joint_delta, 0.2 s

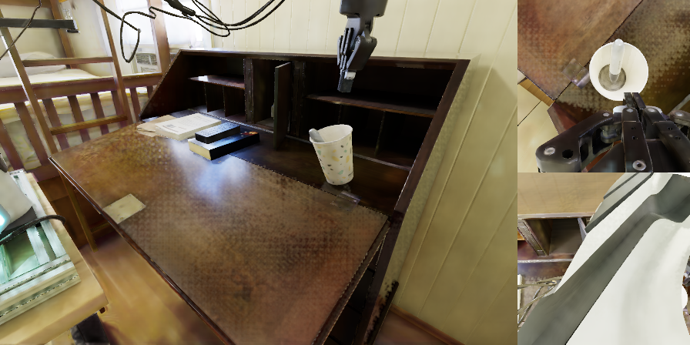R joints -29 35 -15 -72 11 103 3, 557 -446 204, -4 6 -100, 72 69 2, 4. Camera 71 -670 285, 64 60 -47, 68 -73 -1

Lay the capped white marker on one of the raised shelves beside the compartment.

R522437494357499624499526
